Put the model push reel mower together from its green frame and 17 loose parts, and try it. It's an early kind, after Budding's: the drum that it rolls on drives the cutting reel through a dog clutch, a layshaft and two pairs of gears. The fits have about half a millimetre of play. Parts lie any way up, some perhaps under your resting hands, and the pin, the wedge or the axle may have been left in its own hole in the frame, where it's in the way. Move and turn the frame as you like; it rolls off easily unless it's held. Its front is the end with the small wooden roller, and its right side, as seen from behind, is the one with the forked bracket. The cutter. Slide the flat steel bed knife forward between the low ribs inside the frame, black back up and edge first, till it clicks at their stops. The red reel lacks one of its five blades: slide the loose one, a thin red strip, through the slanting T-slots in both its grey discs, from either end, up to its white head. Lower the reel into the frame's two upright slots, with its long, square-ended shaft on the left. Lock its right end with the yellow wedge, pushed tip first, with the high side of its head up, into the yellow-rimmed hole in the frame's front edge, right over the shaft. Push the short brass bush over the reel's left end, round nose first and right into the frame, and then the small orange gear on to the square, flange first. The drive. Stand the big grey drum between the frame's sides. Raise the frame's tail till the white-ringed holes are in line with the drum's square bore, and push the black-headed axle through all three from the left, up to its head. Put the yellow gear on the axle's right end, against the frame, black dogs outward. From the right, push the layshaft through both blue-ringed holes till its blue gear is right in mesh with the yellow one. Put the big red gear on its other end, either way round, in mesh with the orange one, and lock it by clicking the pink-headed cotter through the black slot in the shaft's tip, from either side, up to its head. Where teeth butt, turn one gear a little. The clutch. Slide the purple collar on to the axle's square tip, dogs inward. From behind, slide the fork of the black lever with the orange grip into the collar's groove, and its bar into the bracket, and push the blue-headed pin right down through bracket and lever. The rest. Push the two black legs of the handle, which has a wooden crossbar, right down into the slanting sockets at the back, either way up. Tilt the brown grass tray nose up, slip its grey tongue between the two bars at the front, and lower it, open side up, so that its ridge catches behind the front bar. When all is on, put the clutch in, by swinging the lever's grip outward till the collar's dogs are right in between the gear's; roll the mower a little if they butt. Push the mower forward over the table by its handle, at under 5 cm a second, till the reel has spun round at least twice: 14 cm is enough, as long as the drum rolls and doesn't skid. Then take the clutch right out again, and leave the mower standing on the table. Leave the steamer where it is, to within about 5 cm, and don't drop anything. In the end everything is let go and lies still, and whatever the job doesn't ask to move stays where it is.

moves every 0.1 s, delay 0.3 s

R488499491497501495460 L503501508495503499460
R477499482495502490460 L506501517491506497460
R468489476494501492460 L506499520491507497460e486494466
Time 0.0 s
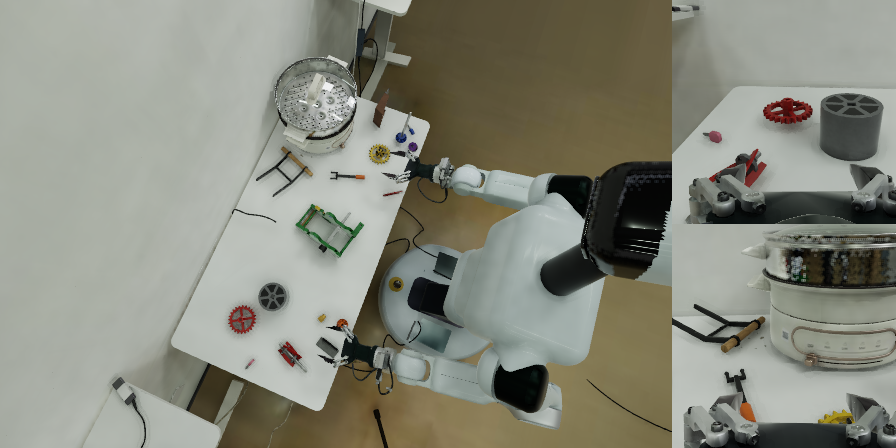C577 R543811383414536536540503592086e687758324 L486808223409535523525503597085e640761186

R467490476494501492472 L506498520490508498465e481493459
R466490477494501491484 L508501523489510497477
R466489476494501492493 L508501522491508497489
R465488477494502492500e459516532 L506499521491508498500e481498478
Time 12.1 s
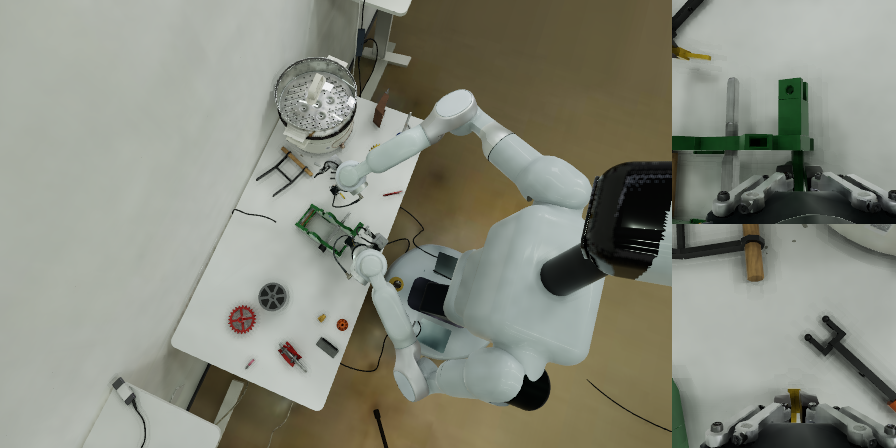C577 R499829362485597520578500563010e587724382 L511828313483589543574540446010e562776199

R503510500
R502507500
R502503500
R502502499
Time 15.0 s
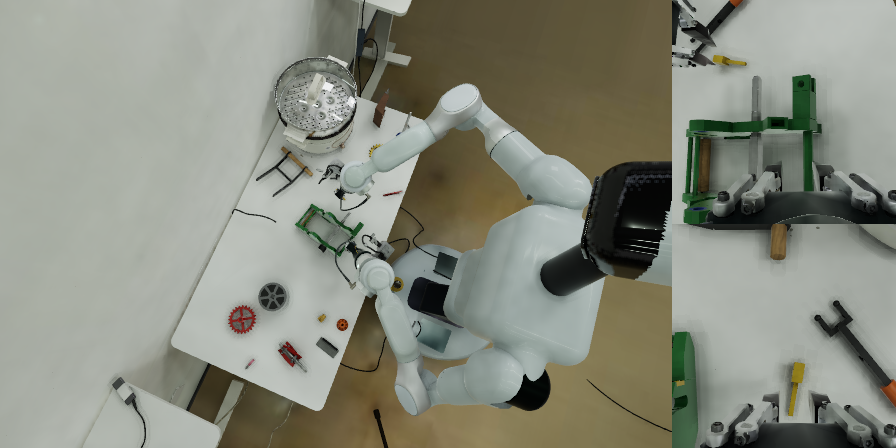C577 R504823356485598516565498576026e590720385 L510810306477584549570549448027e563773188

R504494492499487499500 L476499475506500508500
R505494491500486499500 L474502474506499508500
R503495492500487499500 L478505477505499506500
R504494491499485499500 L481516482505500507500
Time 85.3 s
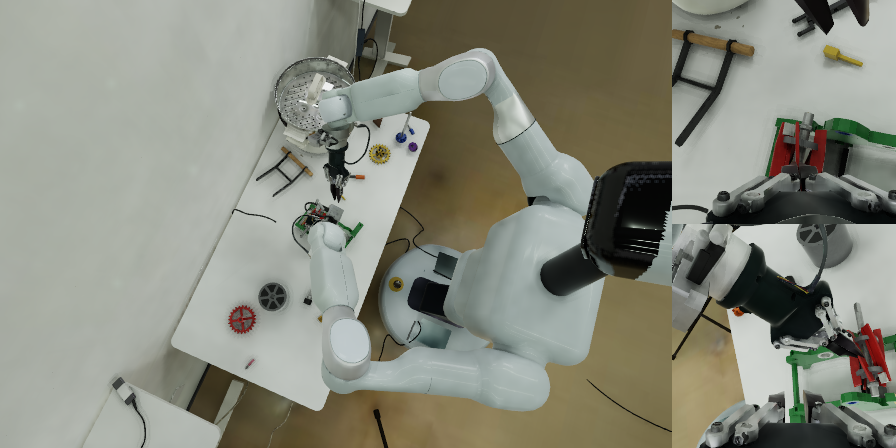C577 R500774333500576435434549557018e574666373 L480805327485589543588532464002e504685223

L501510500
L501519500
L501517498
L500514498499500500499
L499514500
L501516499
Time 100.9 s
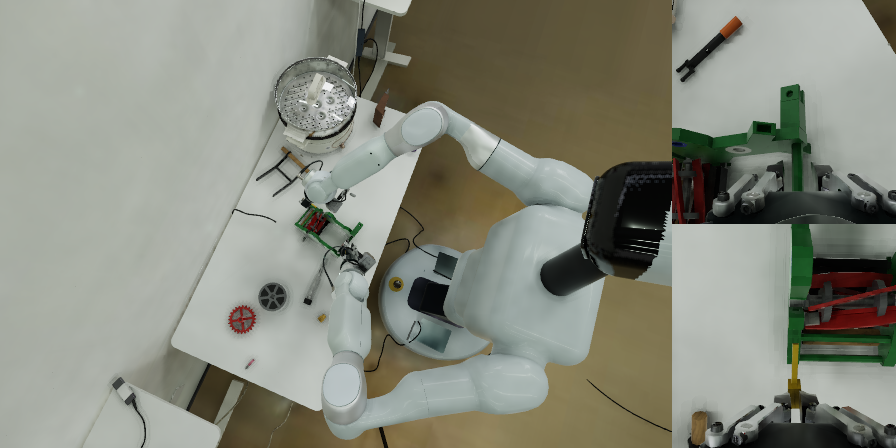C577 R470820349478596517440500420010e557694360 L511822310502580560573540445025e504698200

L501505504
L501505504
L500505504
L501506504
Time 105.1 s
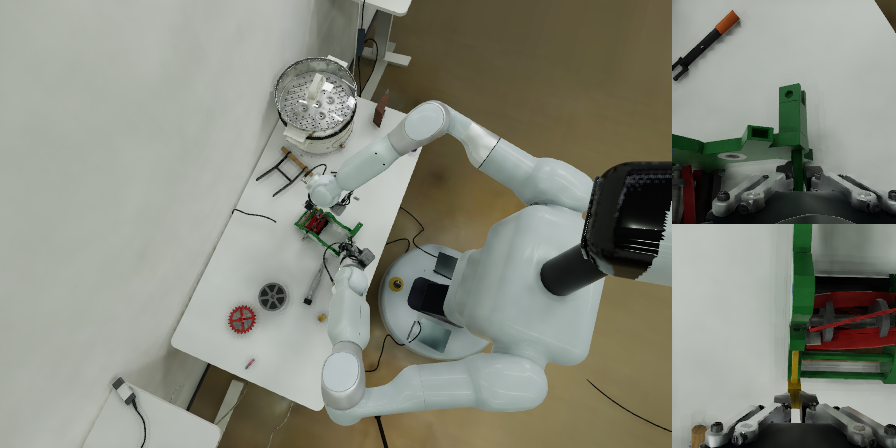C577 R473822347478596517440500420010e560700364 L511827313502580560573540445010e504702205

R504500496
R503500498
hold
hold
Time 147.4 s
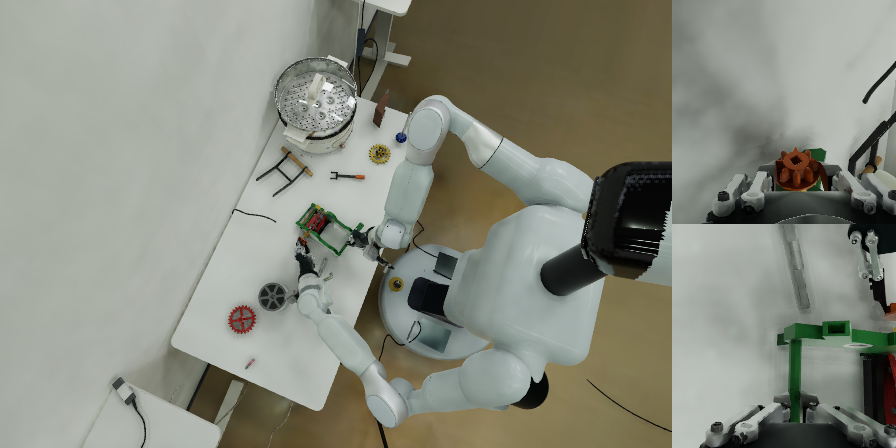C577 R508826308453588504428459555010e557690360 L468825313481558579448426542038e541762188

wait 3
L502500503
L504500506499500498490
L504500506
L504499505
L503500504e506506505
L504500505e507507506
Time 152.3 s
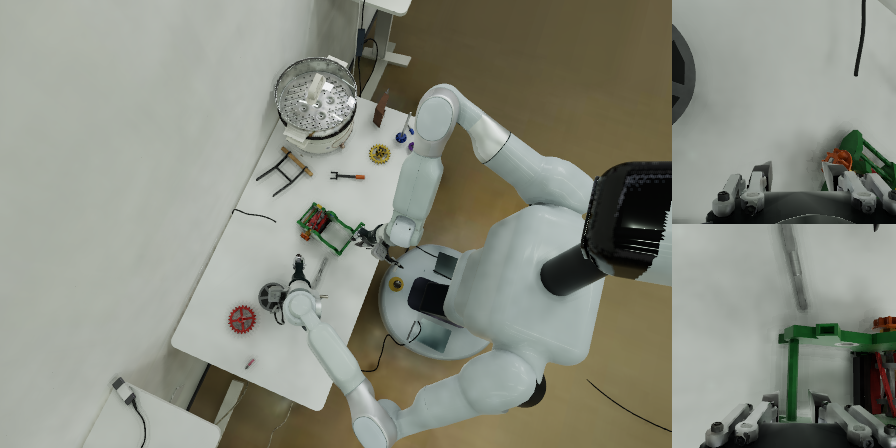C577 R513816308453588504428459555027e559681362 L466813289489584553519449584045e525738177

L486493479489514508500
L487493480489515507500
L488492481490515507500e477428516
L486491480490515507500
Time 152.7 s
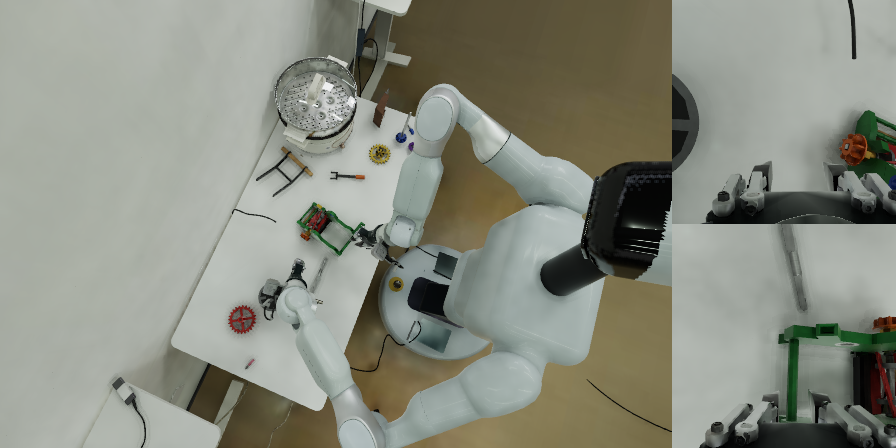C577 R513816308453588504428459555027e559681362 L464810284492589544542463583045e515717178

L486492480489515507500
L487492482490516506500e490443532
L488491483490516505500
L485491480490516505500
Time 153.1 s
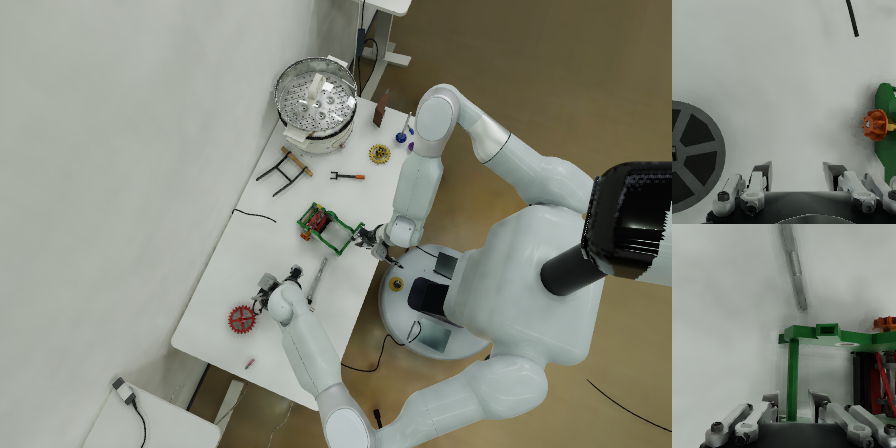C577 R513816308453588504428459555027e559681362 L461808278494593535560475576045e508695185

L487491482491516505500
L487492482491516504500
L490492484492516503500e501476527
L488491484492516503500
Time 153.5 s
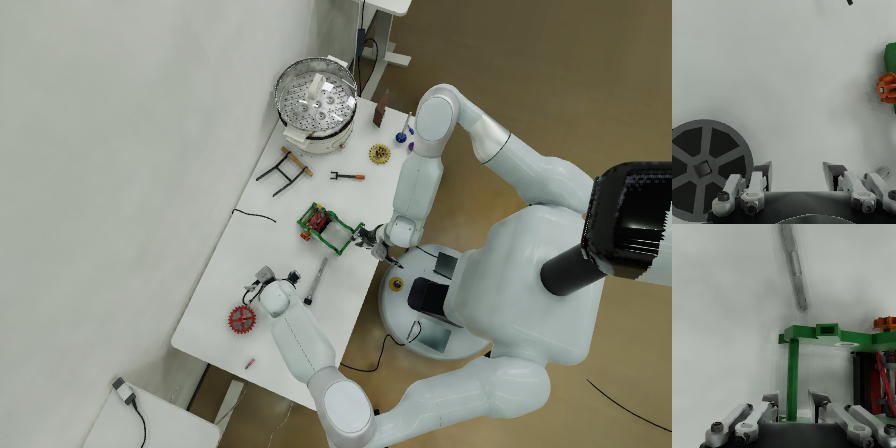C577 R513816308453588504428459555027e559681362 L458805271496597524578489561045e506678198

L489492484492516502500
L489493486492516502500
L490493487492517501500e504483532
L490493488493516500500e505484535
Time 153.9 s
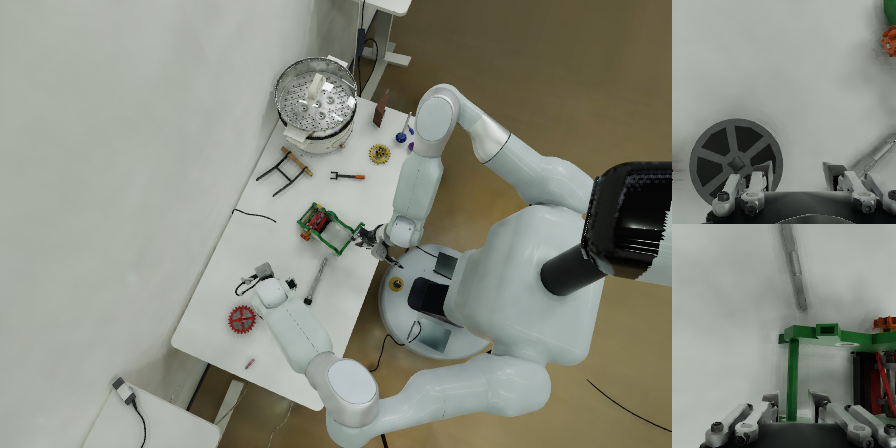C577 R513816308453588504428459555027e559681362 L455802263499599511592497538045e507669209

L488494485493515501500
L490496488495510501500
L494501495498505501500
L496504499e501500510
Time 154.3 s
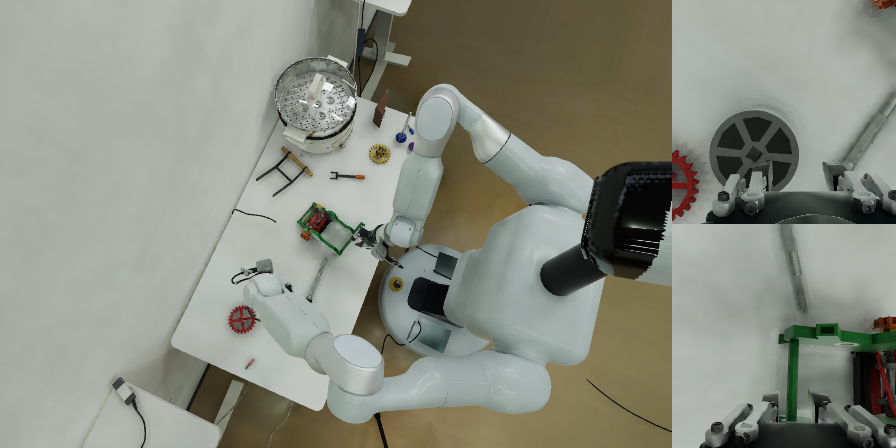C577 R513816308453588504428459555027e559681362 L453800259501600502598499518045e508666217

L498507498e501501511
L497507497
L497506498
L498505499
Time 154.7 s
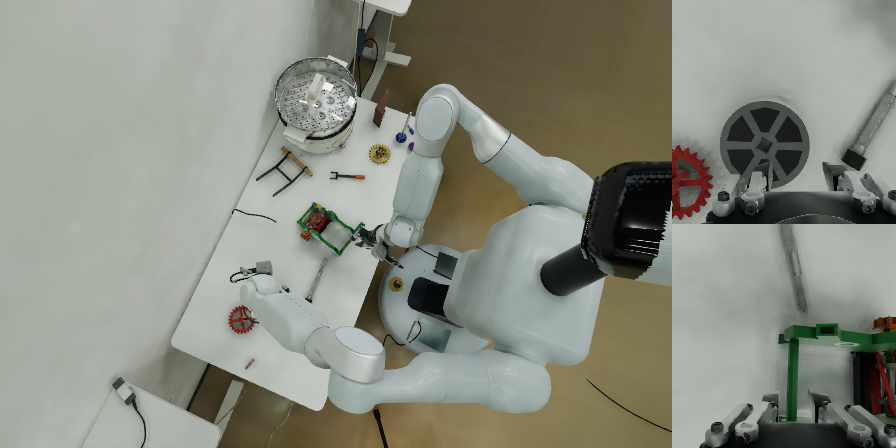C577 R513816308453588504428459555027e559681362 L452802257500600500599500514045e508665221

L498503500
L498501501
L498500501
L498500501
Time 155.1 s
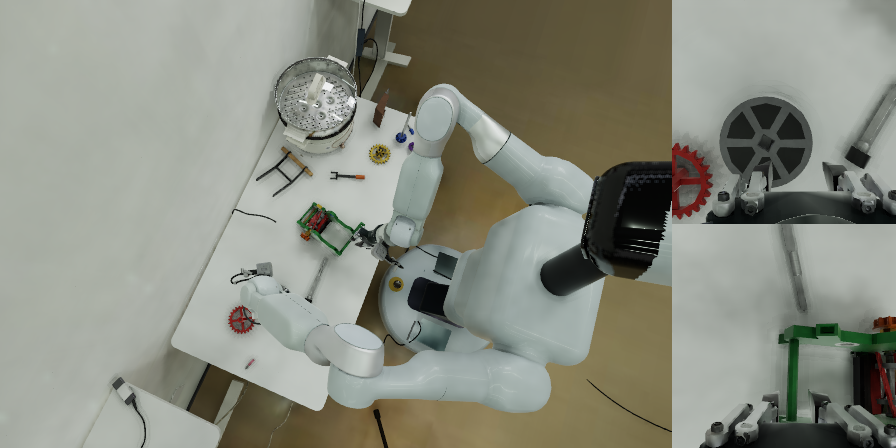C577 R513816308453588504428459555027e559681362 L451804256500600500599500514045e508666222

L498500501
hold
hold
hold
L500500500500501500506
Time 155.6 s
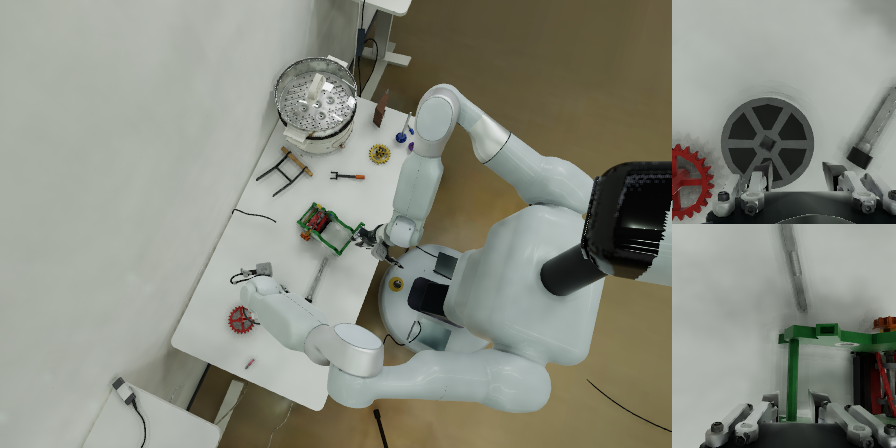C577 R513816308453588504428459555027e559681362 L451804256500600500599500514046e508666222

L500500500500501500506
hold
hold
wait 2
L499503499500507500500
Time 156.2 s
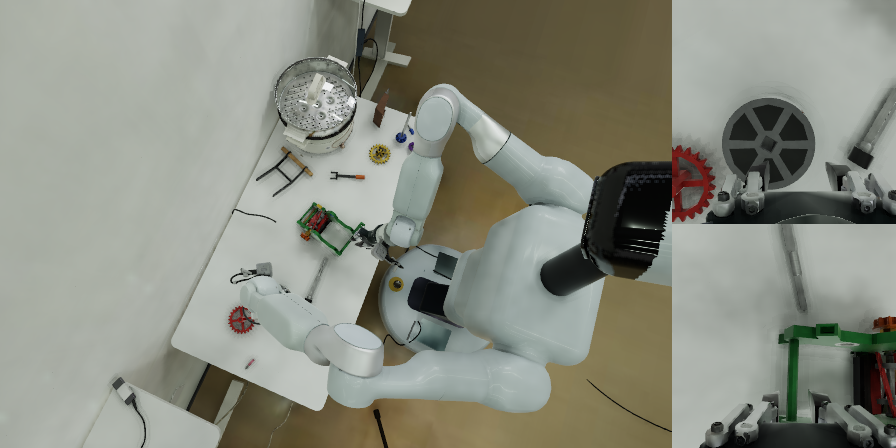C577 R513816308453588504428459555027e559681362 L451804256500600500599500513051e508667222

L499507498499514500500
L499510497499517499500
L499510499499518499500
L498506498499509500500
L500505500500508500500e497506491
L499506499500512500500e497508489
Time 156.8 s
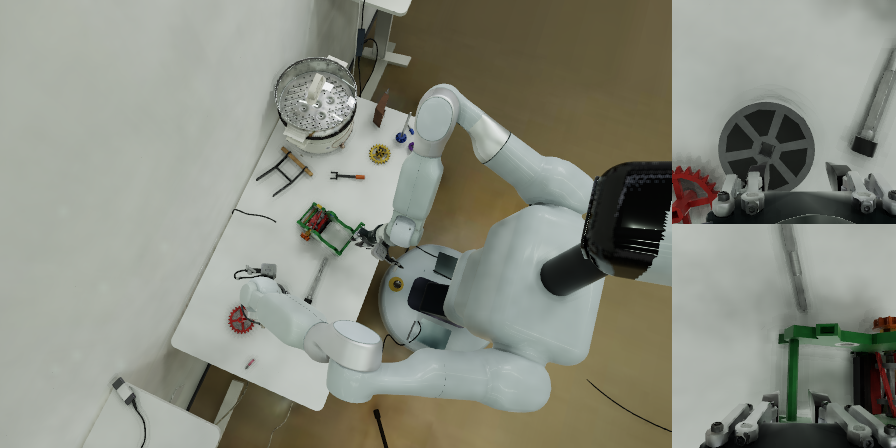C577 R513816308453588504428459555027e559681362 L450807255500600500599499489051e507669223

L500506501501510500500
L500506501500511500500
L499506500500513500500
L500507499500511500500e498507496
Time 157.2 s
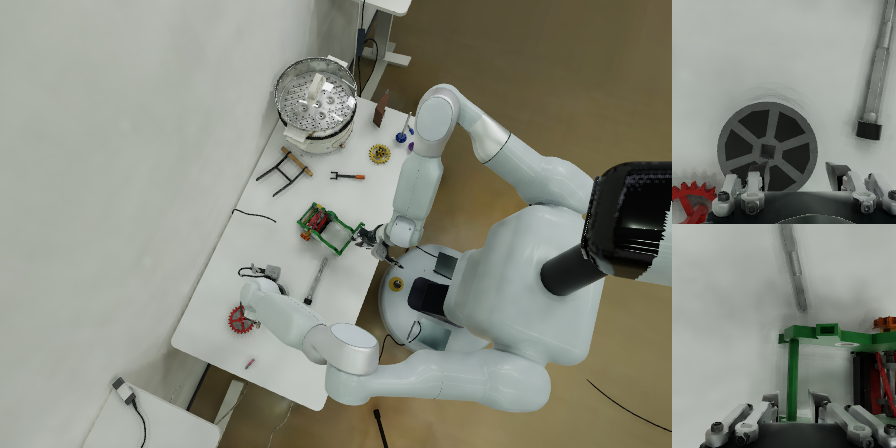C577 R513816308453588504428459555027e559681362 L449809255500600499597500476051e506671222

L500504499500505500500e498505494
hold
hold
hold
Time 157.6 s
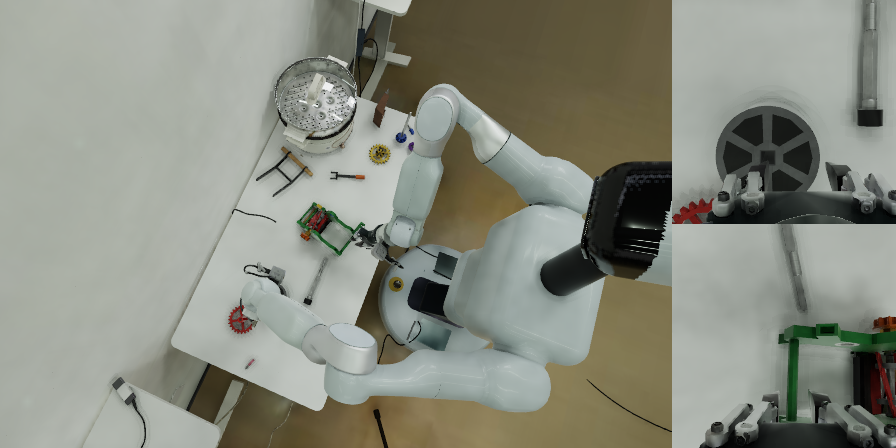C577 R513816308453588504428459555027e559681362 L449811255500600499592500462051e506673222

hold
L499504500
L499508500
L500508500
L500507501
L499507502e498508494
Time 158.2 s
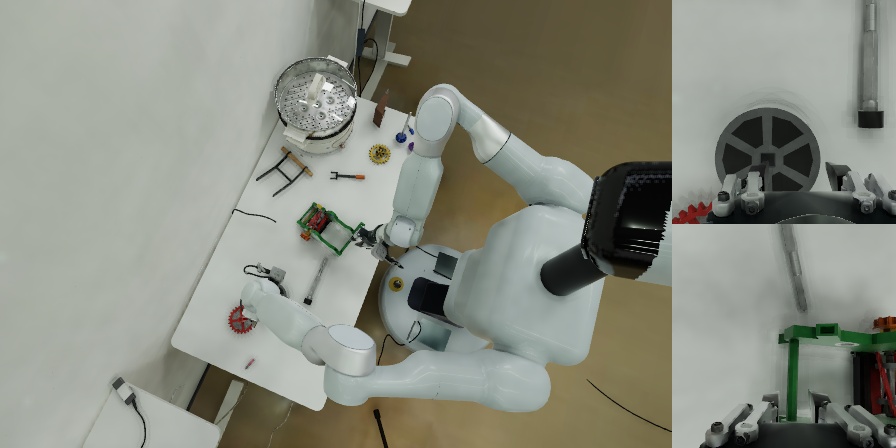C577 R513816308453588504428459555027e559681362 L449813254500600499593499462051e505675221

L500505502e498507493
L501505501
L500506500
L500506499
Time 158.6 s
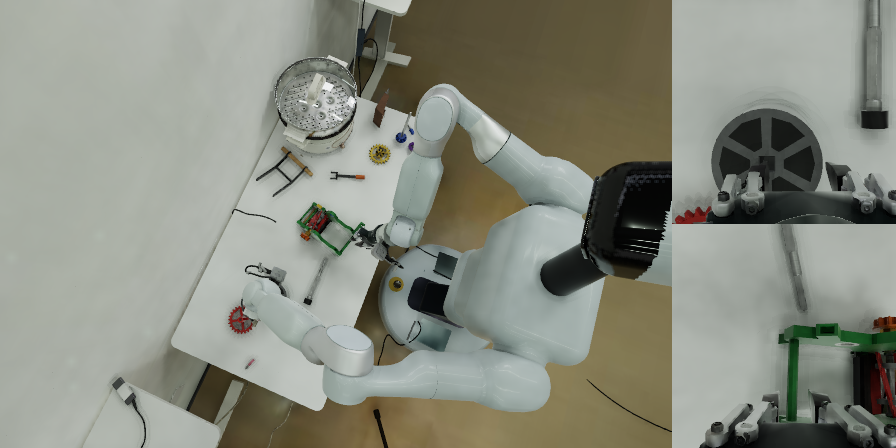C577 R513816308453588504428459555027e559681362 L449815255500600499592500462051e505677220

L499503500
hold
hold
hold
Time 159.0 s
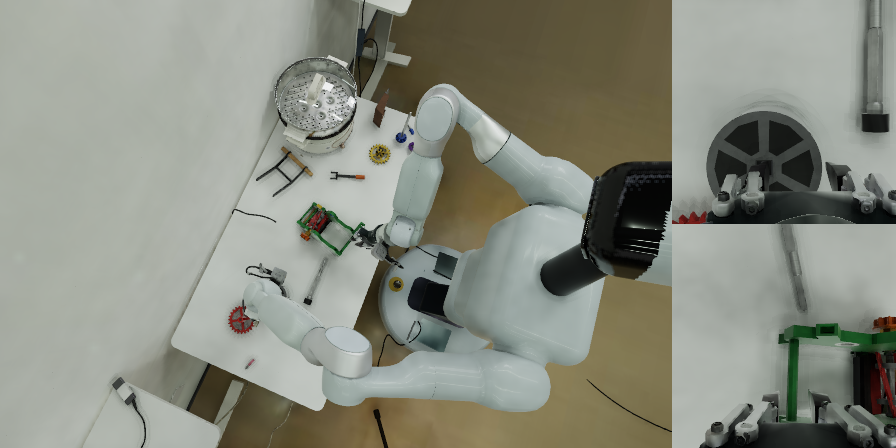C577 R513816308453588504428459555027e559681362 L449817255500600500592500462051e504679220

hold
L499500500500500500460
L499500500500500500460
L500500499500500500460
L500500500500501500460
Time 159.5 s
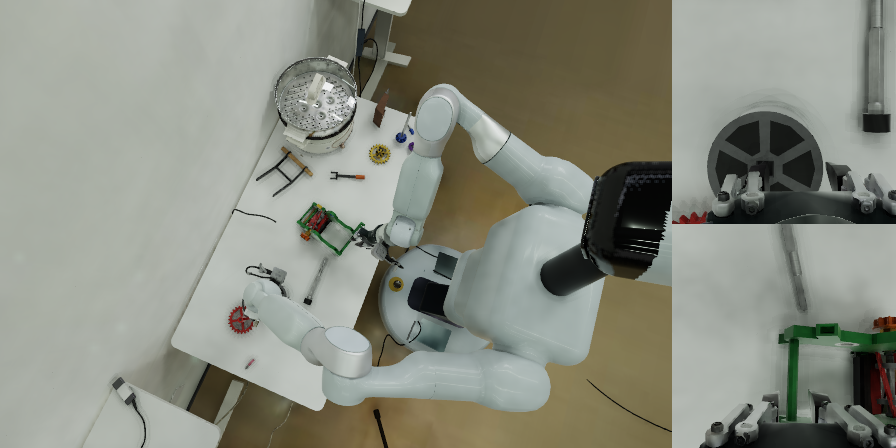C577 R513816308453588504428459555027e559681362 L449817255500600500592500462043e504679220

L500500500500501500460
hold
hold
hold
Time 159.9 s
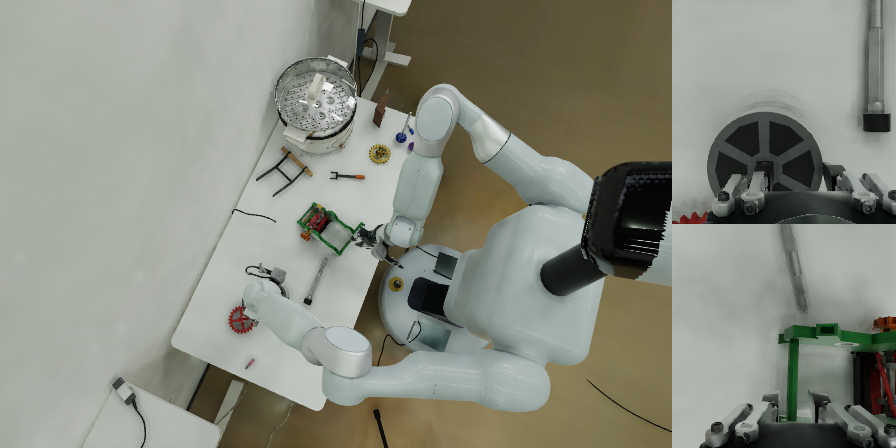C577 R513816308453588504428459555027e559681362 L449817255500600500592499461043e504678220

hold
L500495500
L500489500
L500484501
L498482501
L498489500
L499495501e500499493
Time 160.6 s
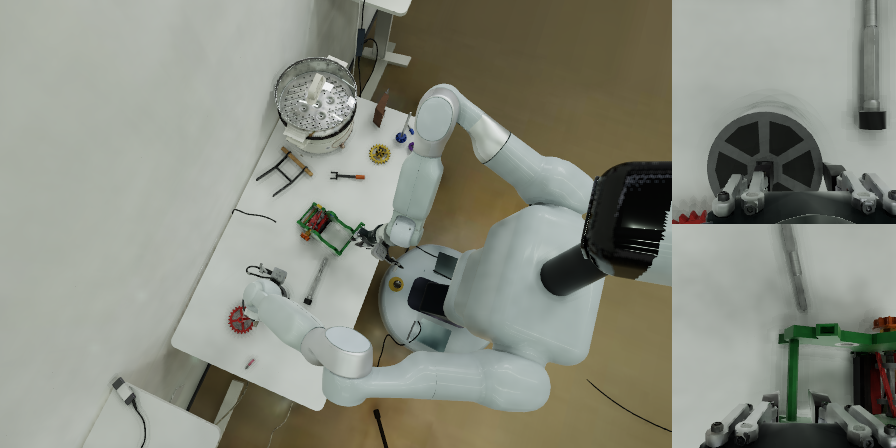C577 R513816308453588504428459555027e559681362 L449814255500600499592499461043e505677219

L500497501e500500493
L501498503
L501498502
L501499501
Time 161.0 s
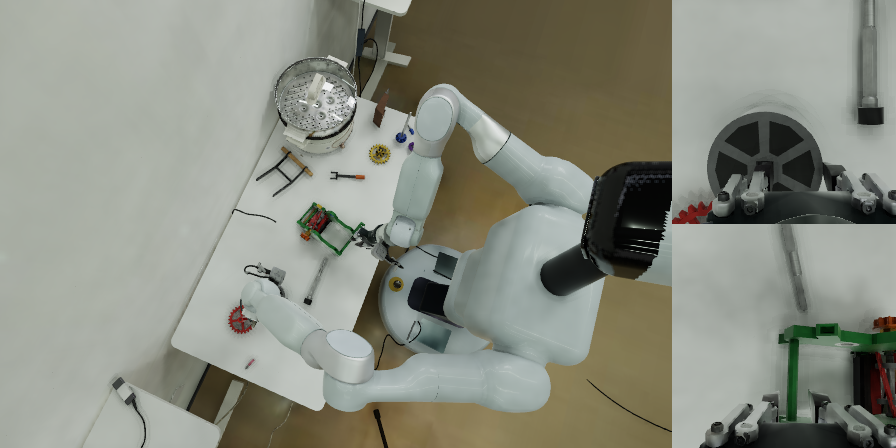C577 R513816308453588504428459555027e559681362 L449812254500600499592500461043e505675218

hold
L500498501
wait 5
R511494508500500500540 L508496507502500499490
R523489515500500500540 L515493513504500498490
R528486521500501500540 L519491517505501497490
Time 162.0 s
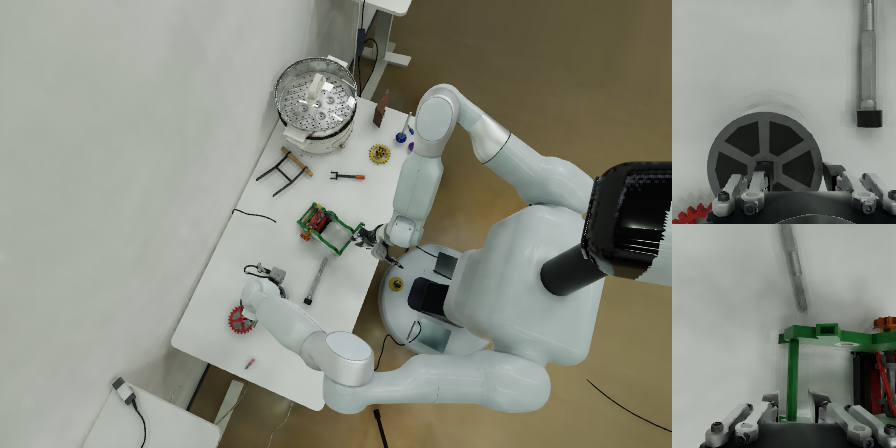C577 R514816308453588504427459555033e561680364 L450812255501600500592499461043e505674217

R517491514500501500534 L512494511503501498490
R506492508496505502522 L515493513504502497490
R501490505492509504511e514497515 L522489519506502496490
R502493505494508503500e511497511 L518491516505501497490e501496488
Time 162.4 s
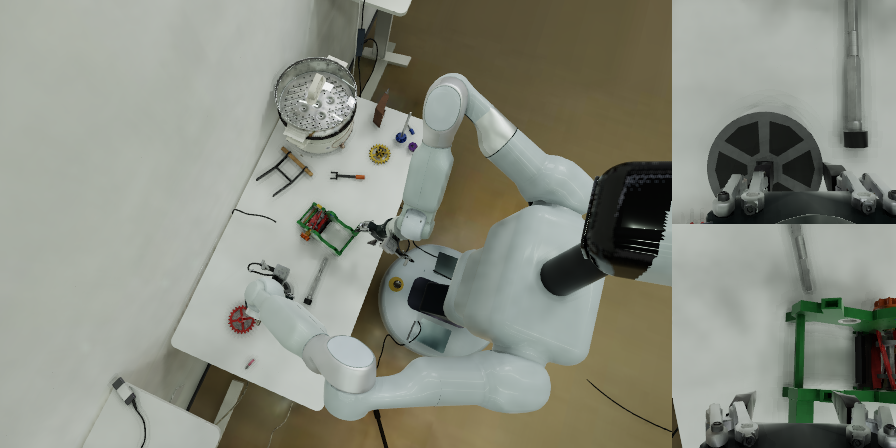C577 R522813313454589504427460556080e564677367 L455809260504600504592498461043e506672215

R500493505493508502500 L518491517505501497490e501498487
R499491503490511503500 L523490520506501496490
R498493505493509503500 L520492517505502497490
R499494503492508503500 L519491517505502497490
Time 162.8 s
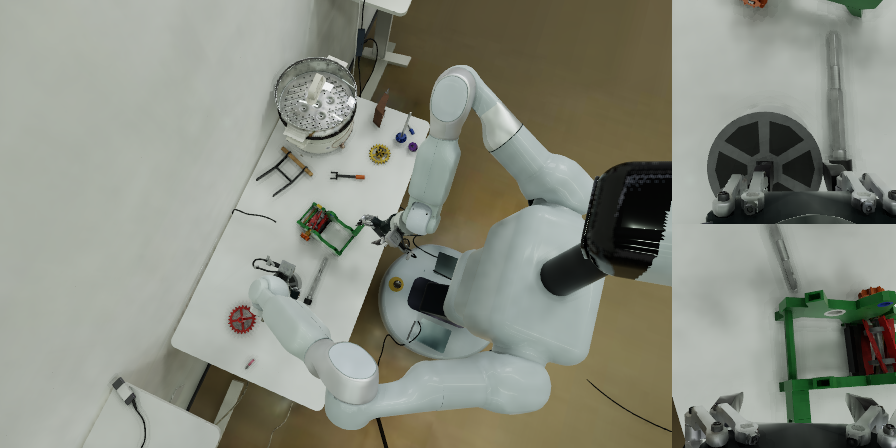C577 R522809314449586500438464569090e570677373 L463805267509599512591497459043e506670211

R498492502489511503500 L523489519507502496490
R499494503492508502500 L519491517505502497490
R499493502491508502500 L519491517505501497490
R499491502488511503500 L523489520506501496490e501501488
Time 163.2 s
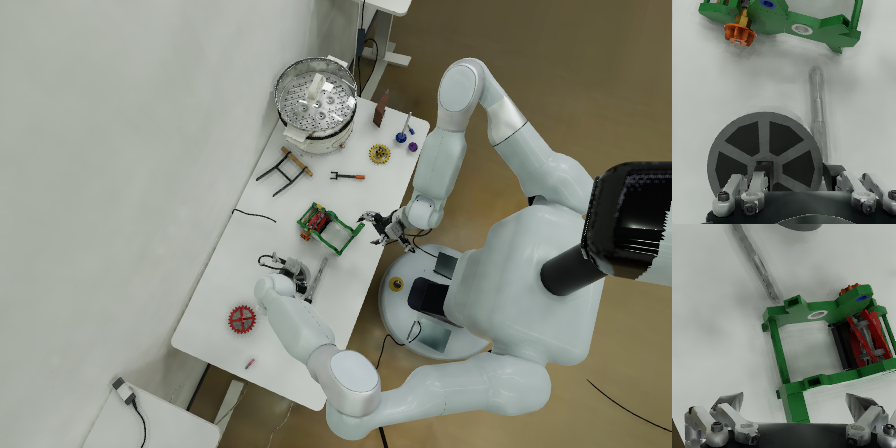C577 R521806315446584496448470580090e576678378 L471801273514597519590496457043e507669208

R500494503492508502500 L518491516505502497490e500502489
R500495503492508501500 L519491517505502497490
R498491501488510502500e526512517 L525490520507501496490
R499493503491508501500e523511515 L520492517506501497490
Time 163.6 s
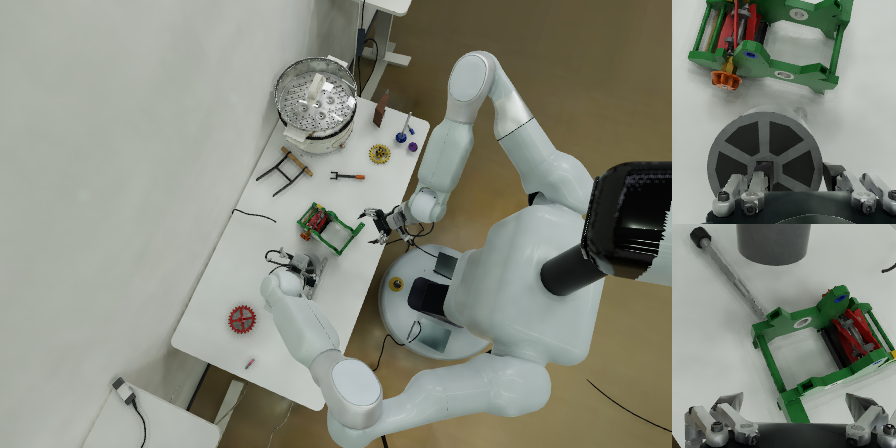C577 R521804315443581492458479588090e583680384 L478797280518595525589495456043e507668205

R499494504491508501500 L519491516505502497490
R498491502488510502500 L523488520506502496490
R499494503492508501500 L519490518505502497490
R500494503491508501500 L519491517506501498490e500505491
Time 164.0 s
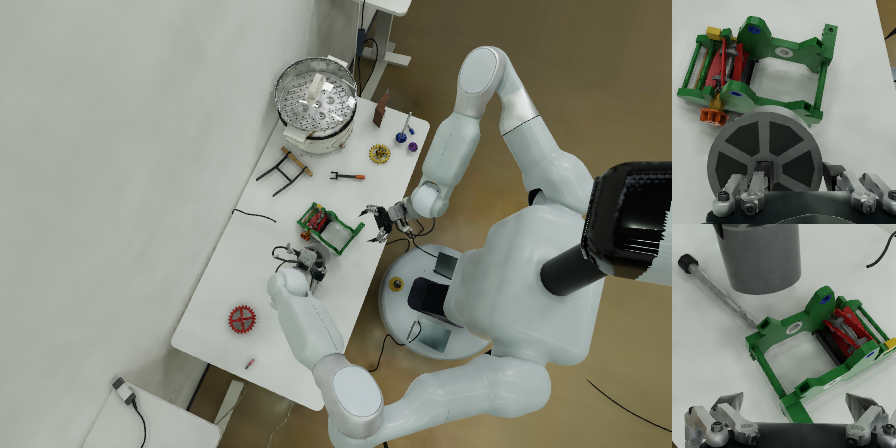C577 R520801315440579487469491595090e591683389 L486794286522592532589494454043e508668202

R498491502487510502500 L523488521507501497490e500507489
R499495504491508501500 L521492516505502496490
R499494504491507501500 L521492517505502496490
R499491502488509501500 L525490520507501496490
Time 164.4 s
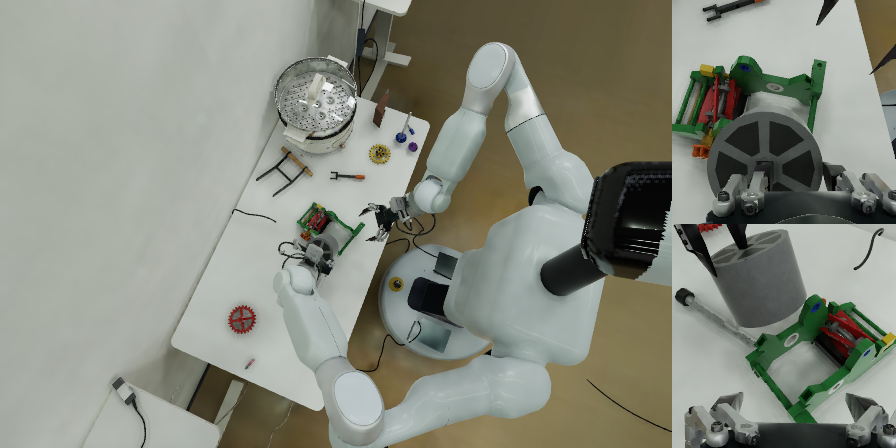C577 R520797316436575483482506598090e598685393 L494790293526588539588495453043e508669200

R499494505491508500500 L521491517506501497490
R499493503490507500500e523510507 L511497506502501499490
R497490503486510501500e529512507 L502500502
R497490506484512501500
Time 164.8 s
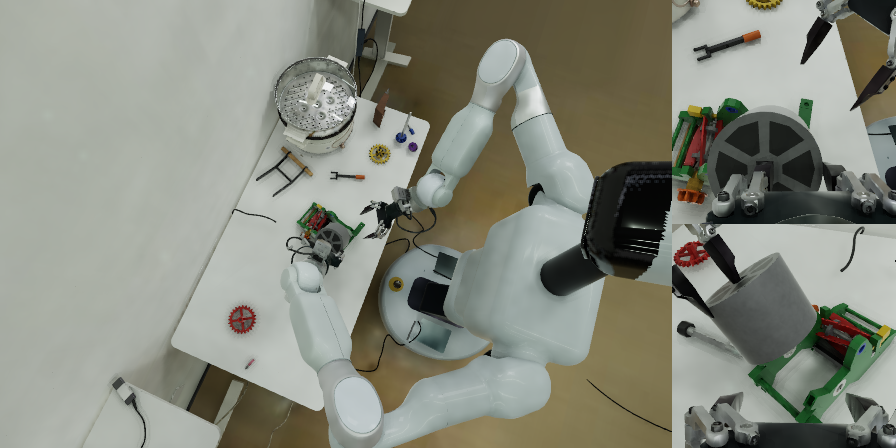C577 R519795316434572480491519598090e607688396 L502786300531584544587494451043e508670198

R498491505484511500500
R498490506485510500500
R497490507485510500500
R496490507484511499500
